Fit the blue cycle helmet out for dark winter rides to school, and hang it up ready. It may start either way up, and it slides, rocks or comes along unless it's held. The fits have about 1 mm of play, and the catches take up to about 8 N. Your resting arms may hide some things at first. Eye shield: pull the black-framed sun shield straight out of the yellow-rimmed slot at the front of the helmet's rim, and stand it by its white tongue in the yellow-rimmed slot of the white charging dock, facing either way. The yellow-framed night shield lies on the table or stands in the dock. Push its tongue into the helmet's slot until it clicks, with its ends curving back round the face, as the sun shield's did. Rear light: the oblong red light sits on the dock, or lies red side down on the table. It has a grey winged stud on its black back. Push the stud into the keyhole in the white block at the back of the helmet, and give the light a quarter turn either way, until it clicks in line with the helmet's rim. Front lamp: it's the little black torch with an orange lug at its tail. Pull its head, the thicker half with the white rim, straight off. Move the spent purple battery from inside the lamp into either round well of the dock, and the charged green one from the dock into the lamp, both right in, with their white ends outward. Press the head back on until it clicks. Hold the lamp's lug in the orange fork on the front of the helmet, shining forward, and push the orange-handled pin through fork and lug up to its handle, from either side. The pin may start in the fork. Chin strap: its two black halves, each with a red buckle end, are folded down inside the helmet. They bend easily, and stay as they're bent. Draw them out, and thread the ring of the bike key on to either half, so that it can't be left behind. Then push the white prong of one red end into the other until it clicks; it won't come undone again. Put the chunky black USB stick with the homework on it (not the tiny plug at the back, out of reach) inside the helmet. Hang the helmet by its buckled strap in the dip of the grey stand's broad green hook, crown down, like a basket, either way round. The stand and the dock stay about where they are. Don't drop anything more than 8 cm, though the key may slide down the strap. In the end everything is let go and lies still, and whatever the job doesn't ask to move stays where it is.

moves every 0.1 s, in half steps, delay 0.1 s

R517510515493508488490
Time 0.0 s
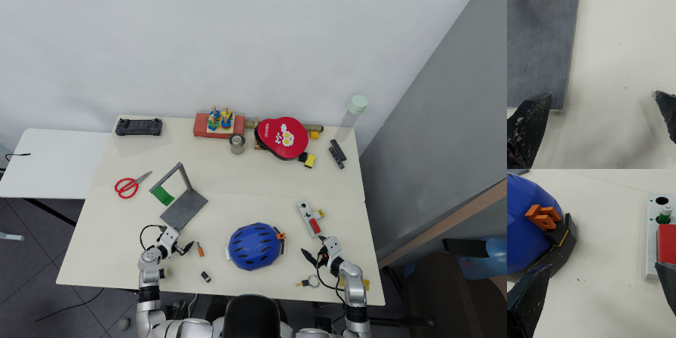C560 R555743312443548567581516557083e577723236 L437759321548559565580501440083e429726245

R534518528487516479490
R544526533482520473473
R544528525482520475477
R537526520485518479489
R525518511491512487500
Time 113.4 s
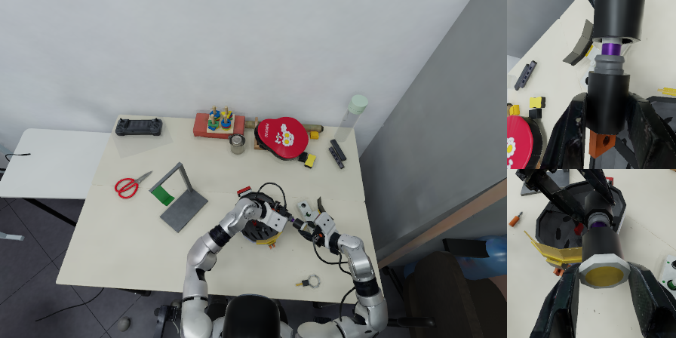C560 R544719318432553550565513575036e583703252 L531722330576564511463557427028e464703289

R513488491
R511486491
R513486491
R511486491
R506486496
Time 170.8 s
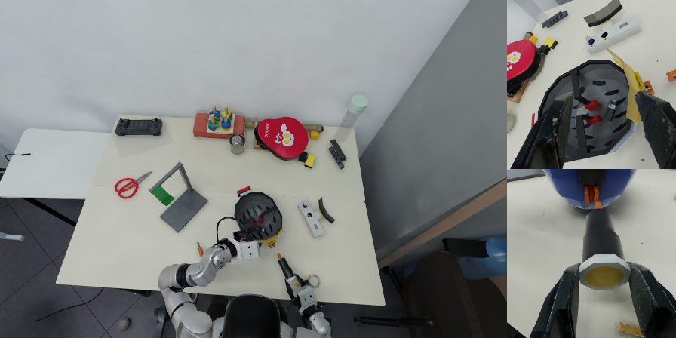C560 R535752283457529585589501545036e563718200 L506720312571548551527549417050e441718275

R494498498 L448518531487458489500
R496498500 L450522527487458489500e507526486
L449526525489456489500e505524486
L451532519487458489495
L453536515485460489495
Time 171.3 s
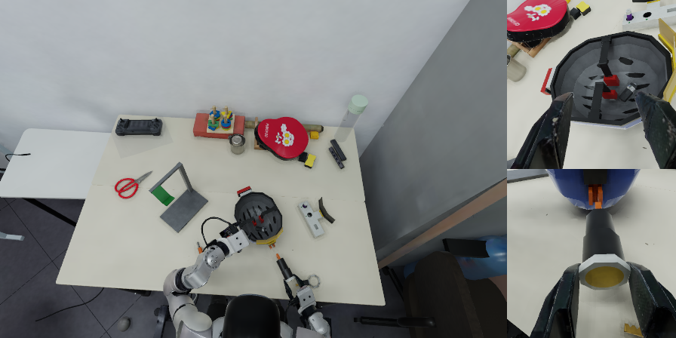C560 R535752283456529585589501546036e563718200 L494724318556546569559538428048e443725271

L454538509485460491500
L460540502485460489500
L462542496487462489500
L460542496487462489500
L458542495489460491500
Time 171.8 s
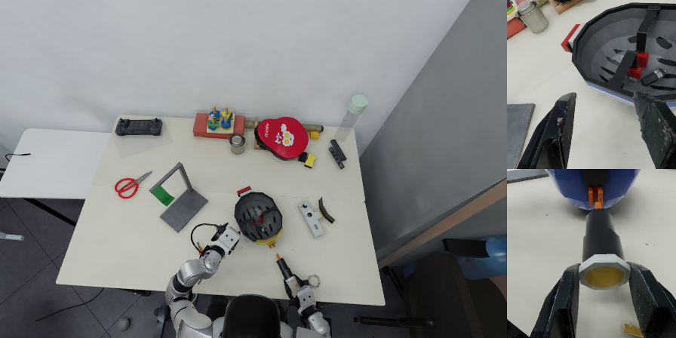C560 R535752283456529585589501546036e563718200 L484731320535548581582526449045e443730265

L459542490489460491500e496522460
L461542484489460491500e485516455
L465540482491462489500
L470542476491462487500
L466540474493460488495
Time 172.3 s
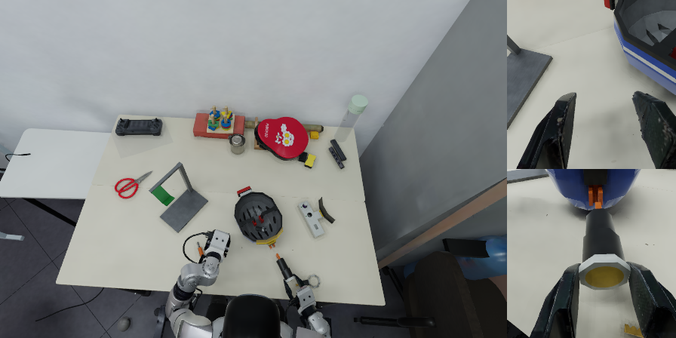C560 R535752283456529585589501546036e563718200 L474741317512553584596515477045e444736255

L462536474495460490495e499514450
L462536472495460490500e499512448
L466534466495460490500
L468534464495460488500
L470532464495462490500
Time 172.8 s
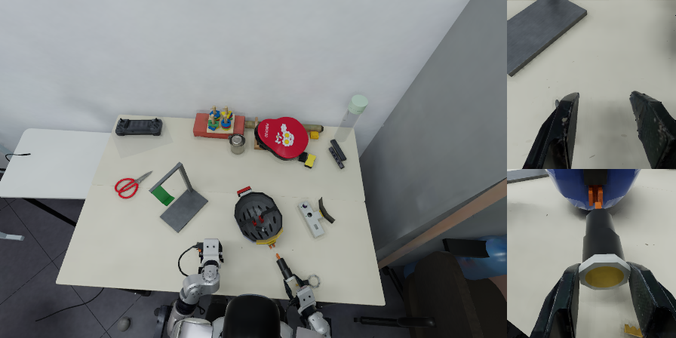C560 R535752283456529585589501546036e563718200 L464749311488557581599506511041e447740244

L474528466496468492500
L482522471498474494500
L493512482500488498500
L497510484500490498500
L499510482498492498500
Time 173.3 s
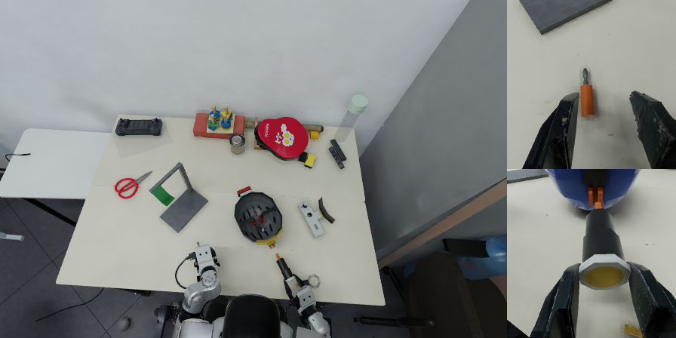C560 R535752283456529585589501546036e563718200 L457754306473559576595503531041e450742236

L501512480498492496500
L501510482498494496500
L501510484498494496500
L503510484498494496500
L501510484500492496500
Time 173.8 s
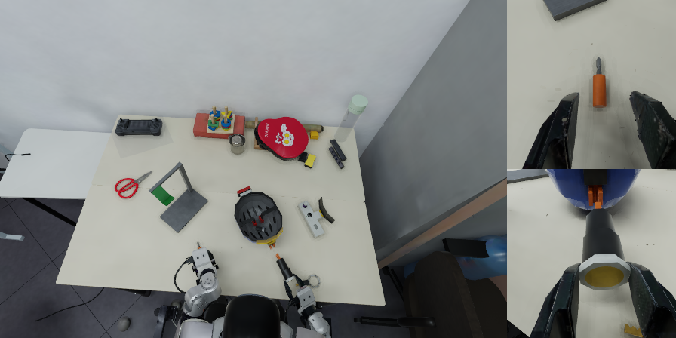C560 R535752283456529585589501546036e563718200 L455756303469561572592501539041e451742233

L503508486
L509504491
L514500495
L514500495
L514502495
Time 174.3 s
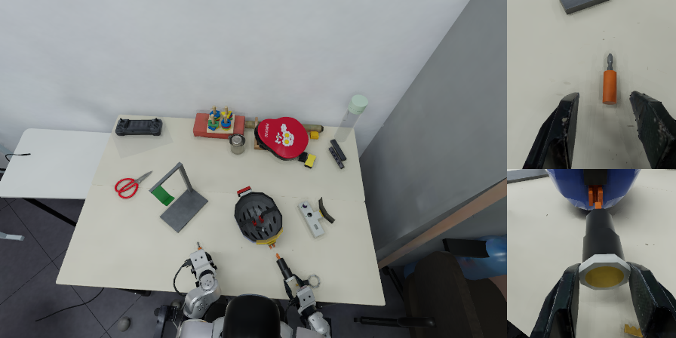C560 R535752283456529585589501546036e563718200 L454756302466561571590501543041e452742231

L514502495
L510502497
L506500498
hold
hold
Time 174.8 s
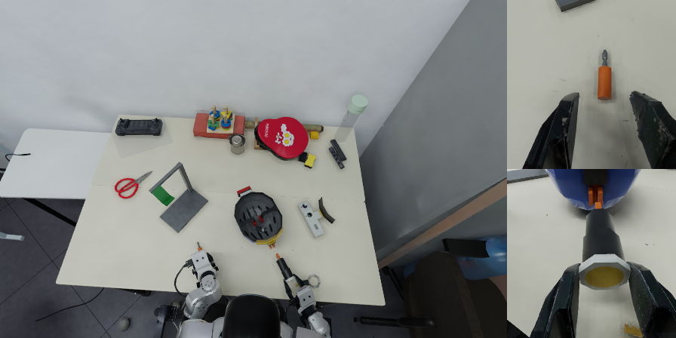C560 R535752283456529585589501546036e563718200 L455757301468562572591500541041e452742231

hold
hold
R498498502 L498516508
R496498504 L497528514
R496500506502500498490 L495534514
R496500506 L495530512
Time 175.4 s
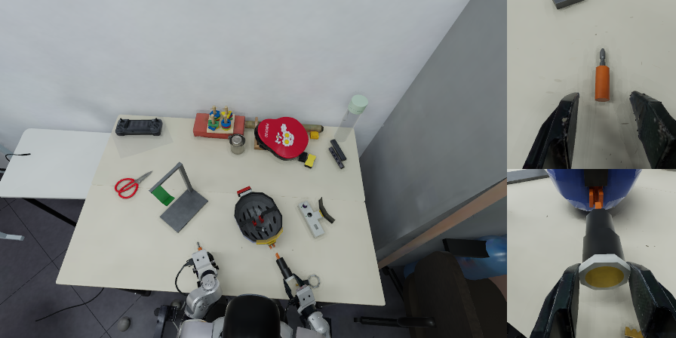C560 R534751284456529585589501546036e563718200 L455760303468562572591500540041e452741231

R496502504 L497524510
R498502502 L496518508
R496500504 L496514508
R496500506 L495512510
R495500508502500498490 L493510514
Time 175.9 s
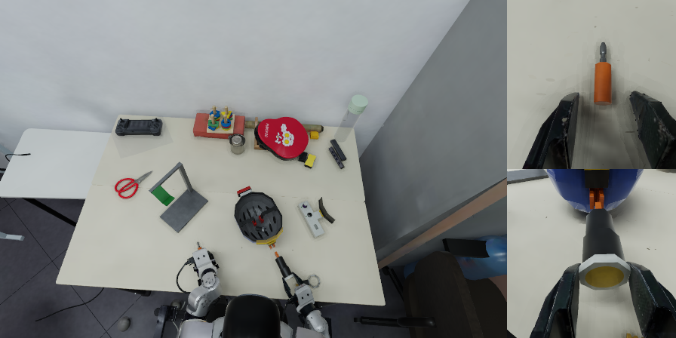C560 R533751285456529585589500546036e562720201 L455764305468562572591500541041e452741231

R495500508 L493510514
R496500504 L495506510498498502466
L494502504500498502466
L496502500498500502481
L496502500500500500494
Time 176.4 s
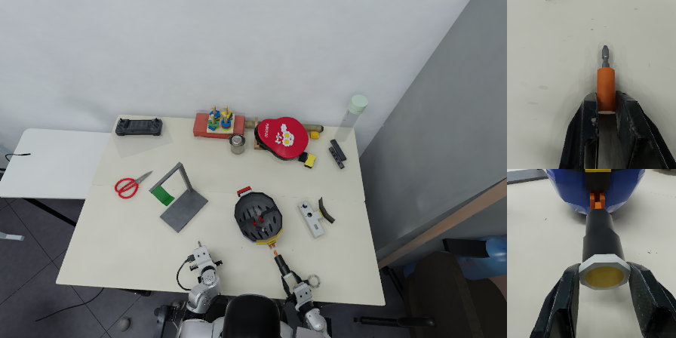C560 R533751286456528585589499546036e562721201 L454765306468562572591500540013e451742232

L496502500498500500495
L496502500498498500495
hold
hold
hold
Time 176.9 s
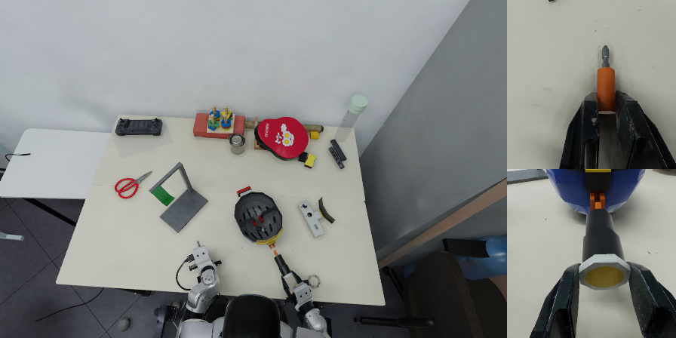C560 R533751286456528585589499546036e562721202 L454765307467562572591501541013e451742233

hold
R498500506 L502482500
R495498512 L502462498
R495498510 L514458503504518498490
R496500504 L527466508508534494490
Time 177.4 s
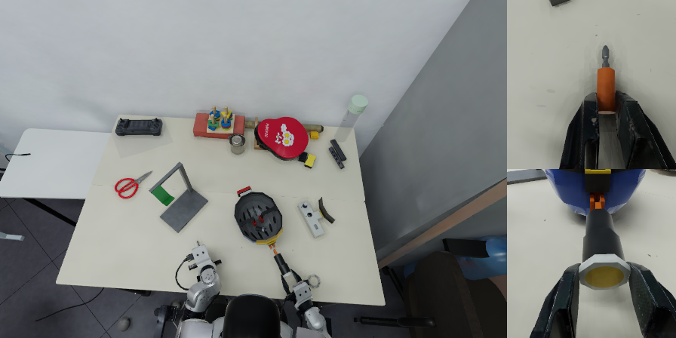C560 R532751287456528585589498546036e563721202 L454761307469562572592501539013e450741234

L533476508510542493490
L538478506509544491490
L538480502508546494490
L538480502506546494490
L538482498506546496490
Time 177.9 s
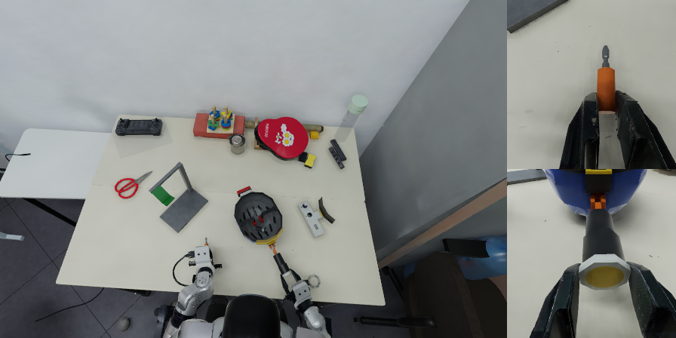C560 R532751287456528585589499546036e563722203 L461757307498560580600497506013e442737233

L538484494506546496490
L536486492504544498490
L532482494506544500490
L534484492506544502490e460462508
L533486490506544504490
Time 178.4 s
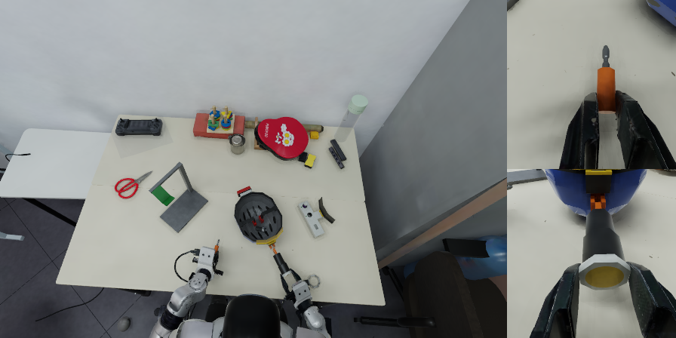C560 R532751288456528585589499546036e563722203 L470756305527559576595495470013e433731233

L539488488504544504490
L539490486502544504490
L541490485502544506490
L543490483504544506490
L547490483502544506490
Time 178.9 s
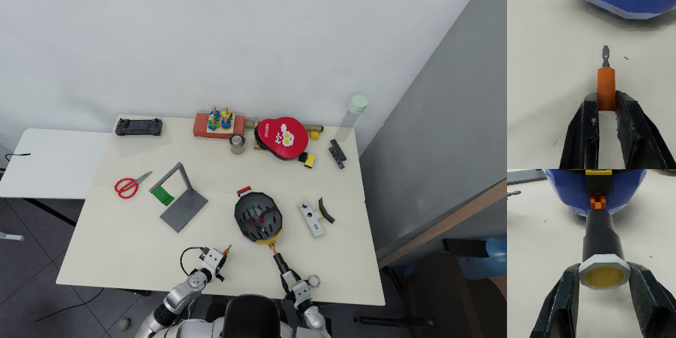C560 R532751288456528585589499546036e563722203 L479754301550560562579497439013e428725239

L551492485502544508490
L560490490502544508490
L566492490501544510490
L560492500500534506490
L551496507498524504490
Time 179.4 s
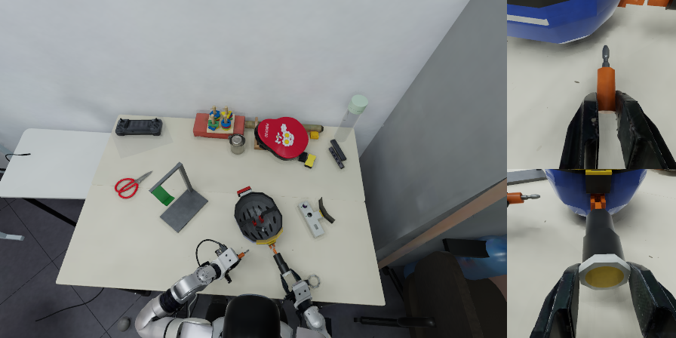C560 R532751288456528585589499546036e563722203 L494751299566561544554503416013e429724251

L539496510498516502490
L531494512498510502490
L523494511498508500490
L519494511500506500490e510494525
L515494511
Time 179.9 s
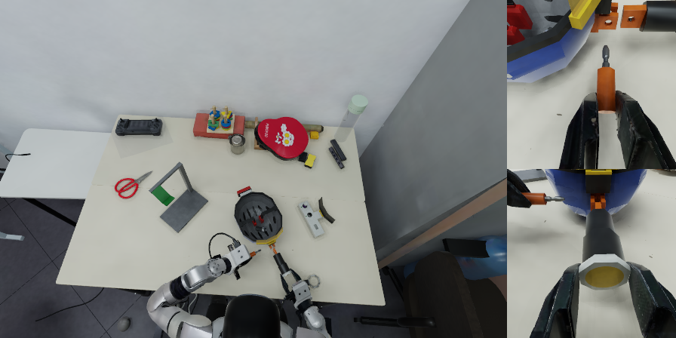C560 R532751288456528585589499546036e563722203 L501750300569563536545502411013e434725260

L515496511
L511500513
L509504515
L509502519
L503498520506498500490
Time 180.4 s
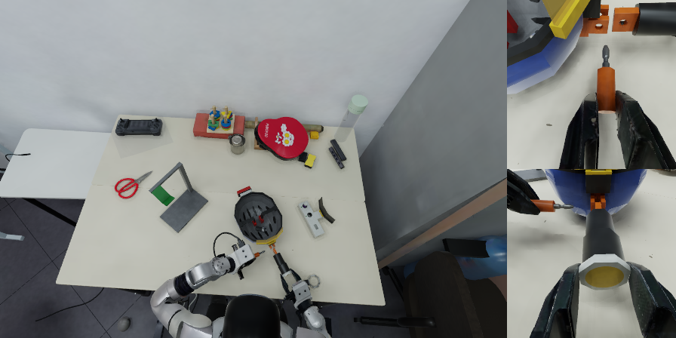C560 R532751288456528585589499546036e563722203 L505752300570563533543499410013e435726262

L499494518506498498490
L499490516506498498490
L499490514506498500490
L497492512
L497490512
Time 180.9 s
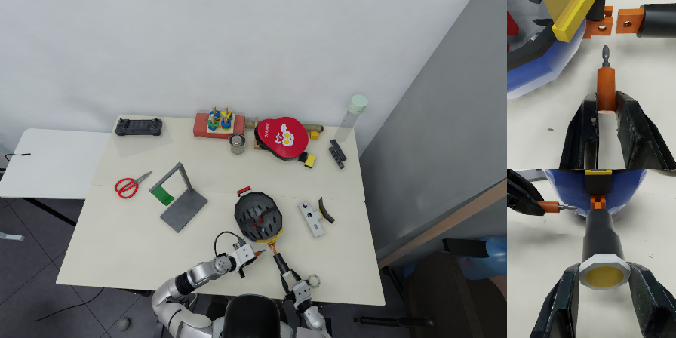C560 R532751288456528585589499546036e563722203 L505752301570563534543500410013e436726263

L499492510
L499492510
L498496506
hold
hold
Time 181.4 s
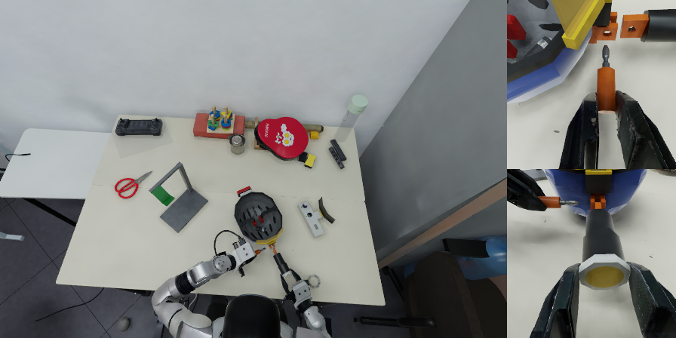C560 R532751288456528585589499546036e563722203 L505751302570562536544502410013e436726263

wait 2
R500500504 L506502502500500496490
R498500506 L512504501
R498500506 L516508501502502494490
R496500508 L512508495
R495500510 L506504498
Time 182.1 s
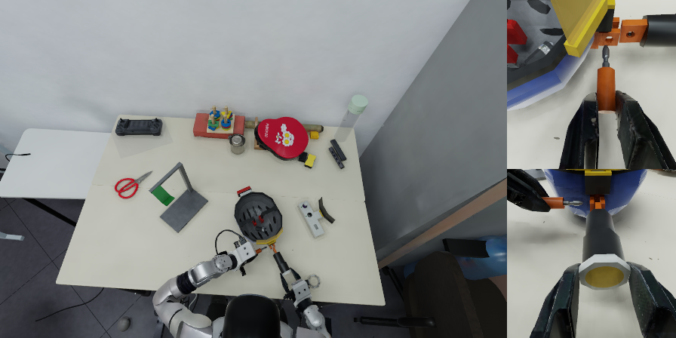C560 R532751289457529585589498546036e563723204 L506752304571560537544502410013e437726263

R495498508 L504502494
R496498504 L502504494
L502504494
L502504494
L502502496
